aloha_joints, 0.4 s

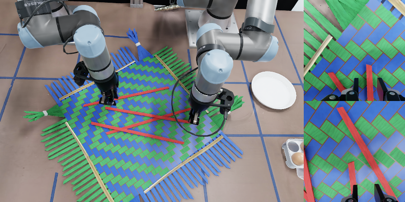R joints 106 -74 122 -142 -83 120, 433 -76 46, 2 13 -99, -97 24 1, 27. L joints -93 -108 -117 -45 90 -80, 501 210 46, 0 0 -100, 97 -24 0, 28. Camera 870 14 802, -50 6 -87, 1 100 6
[-1.628, -1.884, -2.039, -0.782, 1.573, -1.394, 0.32, 1.853, -1.295, 2.124, -2.477, -1.457, 2.097, 0.31]

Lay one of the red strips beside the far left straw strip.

[-1.637, -1.918, -2.033, -0.757, 1.573, -1.454, 0.31, 1.812, -1.259, 2.111, -2.496, -1.442, 2.005, 0.31]
